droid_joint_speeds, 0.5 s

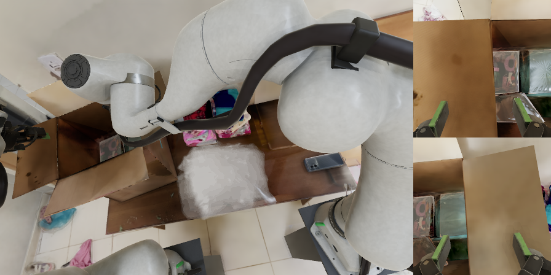R joints 32 26 23 -91 -42 130 73, 534 238 470, 50 4 -87, 6 -100 -1, 90. L joints 11 -6 24 -133 -18 150 43, 501 620 469, 44 6 -90, 14 -99 0, 91. Camera -8 2 1003, 51 4 -86, -24 -95 -18

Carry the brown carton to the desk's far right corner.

[0.01, 0.02, 0.00, 0.03, -0.01, -0.01, 0.00, 0.01, 0.00, -0.01, -0.02, -0.02, 0.01, 0.01, -0.02, 0.00]
